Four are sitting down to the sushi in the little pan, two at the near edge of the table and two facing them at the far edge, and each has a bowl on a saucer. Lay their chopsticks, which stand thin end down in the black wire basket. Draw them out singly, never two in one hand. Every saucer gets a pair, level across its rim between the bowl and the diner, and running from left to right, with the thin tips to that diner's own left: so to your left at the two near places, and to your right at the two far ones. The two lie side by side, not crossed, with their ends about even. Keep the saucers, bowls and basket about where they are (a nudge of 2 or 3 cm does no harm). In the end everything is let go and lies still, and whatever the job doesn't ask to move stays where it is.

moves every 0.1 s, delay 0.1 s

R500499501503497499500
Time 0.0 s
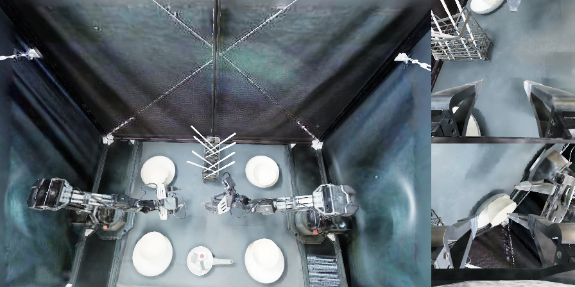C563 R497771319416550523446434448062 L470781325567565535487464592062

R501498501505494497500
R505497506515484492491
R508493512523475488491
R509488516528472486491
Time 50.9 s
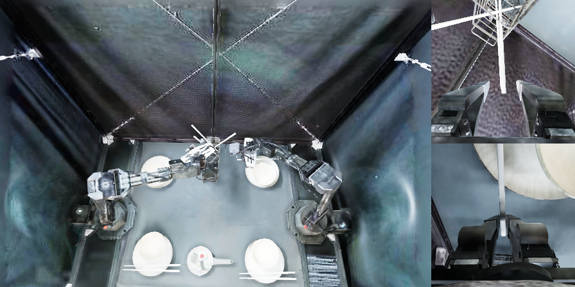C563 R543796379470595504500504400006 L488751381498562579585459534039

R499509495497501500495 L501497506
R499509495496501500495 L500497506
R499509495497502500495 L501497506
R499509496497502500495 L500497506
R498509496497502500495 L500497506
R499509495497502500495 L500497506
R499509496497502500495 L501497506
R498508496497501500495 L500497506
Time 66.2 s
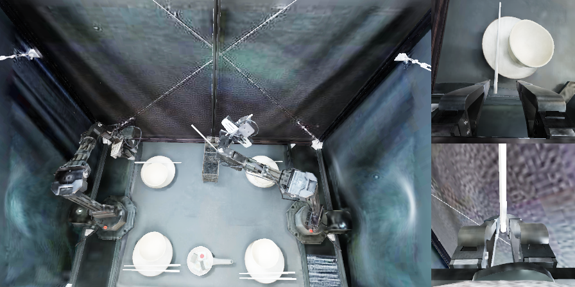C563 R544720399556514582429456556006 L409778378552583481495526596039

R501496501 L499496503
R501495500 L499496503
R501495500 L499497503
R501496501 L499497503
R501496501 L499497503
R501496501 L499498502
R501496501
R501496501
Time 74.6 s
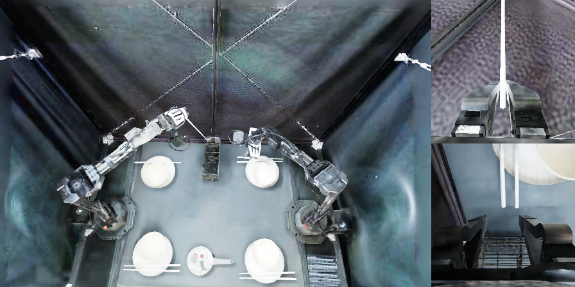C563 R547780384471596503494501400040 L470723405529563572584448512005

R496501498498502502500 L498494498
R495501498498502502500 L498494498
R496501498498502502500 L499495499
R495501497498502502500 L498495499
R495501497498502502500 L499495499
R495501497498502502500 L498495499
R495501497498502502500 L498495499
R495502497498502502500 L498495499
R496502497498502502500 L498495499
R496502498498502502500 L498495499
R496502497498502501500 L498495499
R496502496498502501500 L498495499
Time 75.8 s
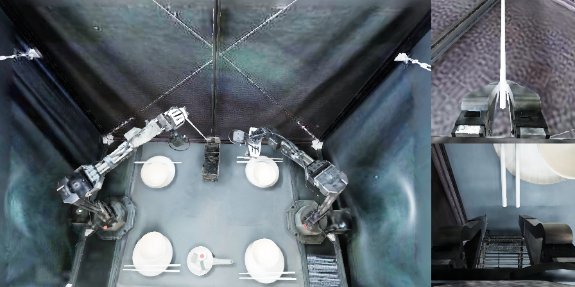C563 R547779384471596504493502400040 L470723405529563572584448511005

R496502497497502501500 L499497499
R495503496497501502500 L500498499
R495502497498501502500
R495503497
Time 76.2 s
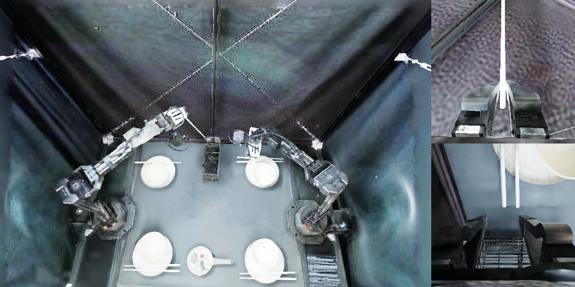C563 R547779384471596504493502400040 L469722405530562572584447511005

R496503497
R496503496498501501500
R496503496497501501500
R496503496497501501500
R496502497498501502500
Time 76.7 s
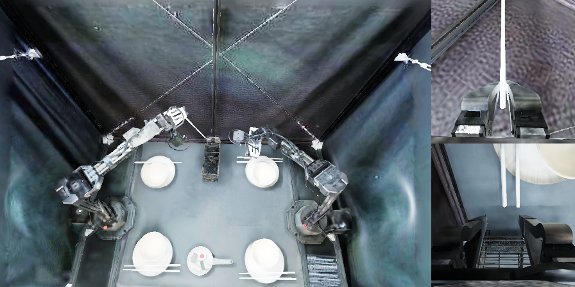C563 R547779384471596504493502400040 L469722405530562572584447511005

R495502497498501502500
R495503497498501502500
R495503497498501502500
R496503497498501501500
R496503496497501501500
R496503497498502501500
R495503497498502502500
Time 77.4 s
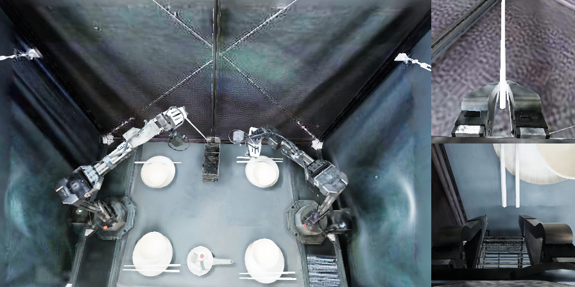C563 R547779384471596504493502400040 L469722405530562572584447511005

R496502497498501502500
R496503496497501501500
R496503496497502501500
R496503497498502502500
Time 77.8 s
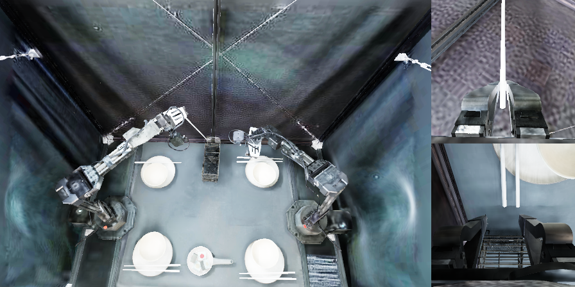C563 R547779384471596504493502400040 L469722405530562572584447511005

R496502498
R496503497498501502500
R496503496497501501500
R496503496497501501500
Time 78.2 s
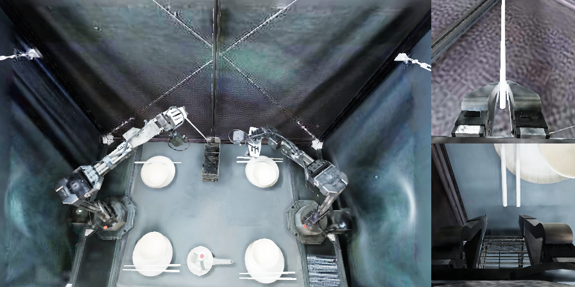C563 R547779384471596504493502400040 L469722405530562572584447511005

R496503496497501501500
R496503497
R495503497
R496503498498502502500 L496503497497498498496
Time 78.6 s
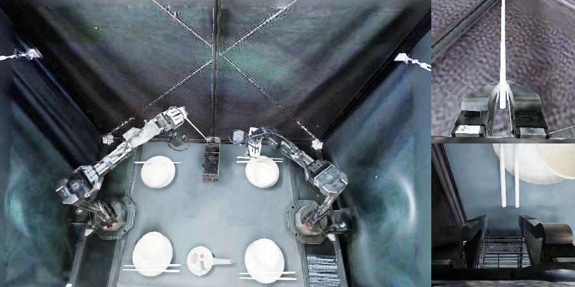C563 R547779384471596503493501400040 L469722405530562572584447511005

R496503498498502502500 L492504494495496496496
R495503497 L477513484485491489496
R497503497498502501500 L462524476475487483496
R497504497497501501500 L449538474469485483496
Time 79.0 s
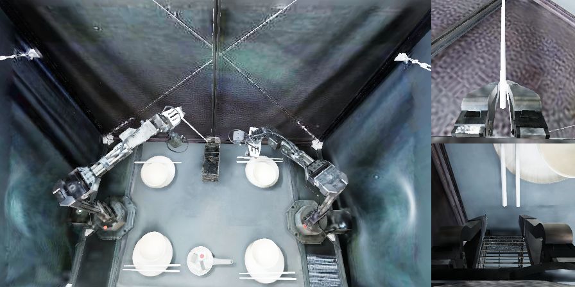C563 R547779384471596504493502400040 L466723401531567567578441522005

R497503496498501501500 L445548475467485486496
R496503496498501501500 L447559479467486490496
R496503497498502502500 L449565481468487493496
R496504496497502501500 L453569481469486491496
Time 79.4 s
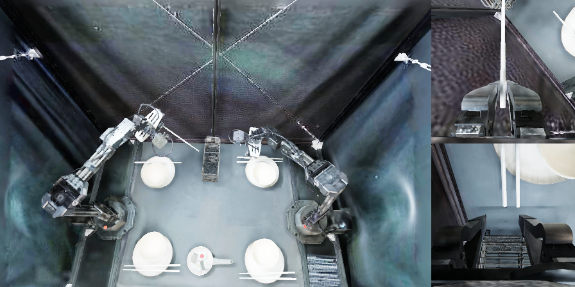C563 R547779384471596504493502400040 L446737394533583545561445556005

R496503497497501501500 L457571478470484489496
R496503496497501501500 L459570475472480486496
R496503497498501502500 L461570472474477485496
R496503497498502502500 L461570474475476486496
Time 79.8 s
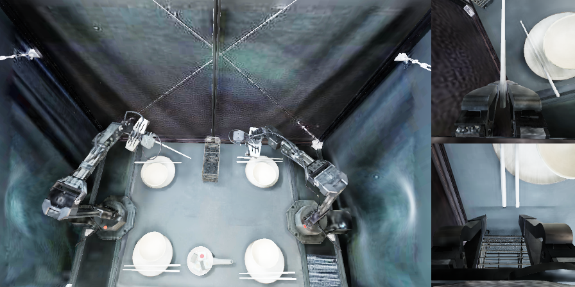C563 R547779384471596503493502400040 L432757389536590526543459580005

R496504496498501501500 L462571476475477487496
R496504496497501501500 L466569484473481489496
R496504497497501501500 L470567490472484489496
R496504496498502501500 L480555493478490491496
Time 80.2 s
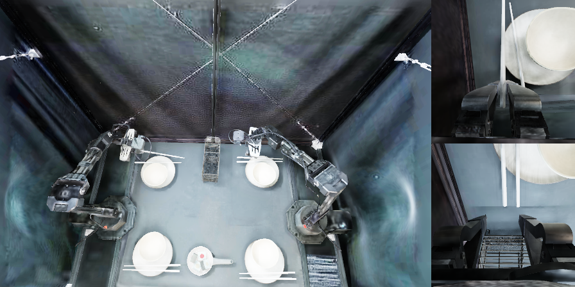C563 R547779384471596504493502400040 L417782384545589510512483598005

R496503497498502502500 L489545493484494493496
R496504497498501502500 L498529492491497496496
R496504496497501501500 L501518492495499498496
R497504496497502501500 L501511492496500498496
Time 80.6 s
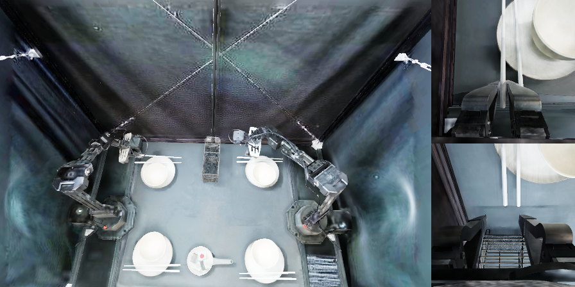C563 R547779385471596504493502400040 L412795384550587501504497600005

R497504496497502501500 L501508492496500498496
R496504496497502501500 L502507492496500498496
R496504496497501501500 L502506492497500498496
R496503496498501501500 L502506492497500498496
